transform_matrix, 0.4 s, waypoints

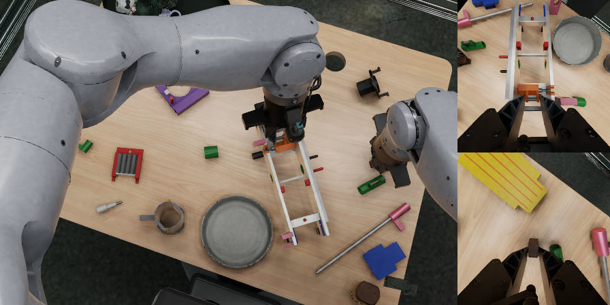R 433 -176 16, 0 1 -100, -85 -52 0, 15. L 396 27 90, -18 -12 -98, -58 81 1, 23. Camera 93 23 937, 27 9 -96, 33 -95 0
right matrix: 0.525 -0.851 -0.003 0.433 -0.851 -0.525 0.005 -0.176 -0.006 0.000 -1.000 0.016; gripper: 0.015
left matrix: -0.792 -0.582 -0.184 0.396 -0.569 0.813 -0.121 0.027 0.220 0.009 -0.975 0.090; gripper: 0.023

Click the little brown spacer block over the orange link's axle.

right matrix: 0.535 -0.845 0.000 0.432 -0.845 -0.535 -0.003 -0.176 0.003 0.002 -1.000 0.016; gripper: 0.000
left matrix: -0.783 -0.586 -0.208 0.397 -0.570 0.810 -0.136 0.027 0.248 0.013 -0.969 0.090; gripper: 0.036
